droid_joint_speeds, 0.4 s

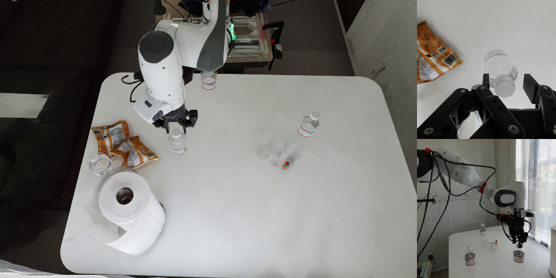R joints -5 15 -8 -109 2 125 -12, 598 -135 198, -1 0 -100, 1 100 0, 49. Camera 1000 -37 924, -45 0 -89, 1 100 0

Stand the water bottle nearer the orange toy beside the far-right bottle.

[0.00, 0.01, 0.00, 0.00, -0.01, 0.01, 0.01, 0.57]
